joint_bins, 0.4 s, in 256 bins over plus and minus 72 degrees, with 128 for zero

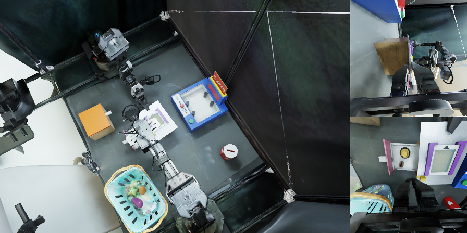R joints 2 16 0 1 69 -3, -28 -33 126, -2 6 -100, 100 10 -1, 0. L joints 12 30 68 6 -99 -89, 47 94 94, 10 -100 0, 0 0 100, 4. Camera -33 -301 1193, 15 26 -95, 86 -50 0

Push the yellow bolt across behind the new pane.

125 128 127 128 128 125 0 128 128 128 128 128 128 0
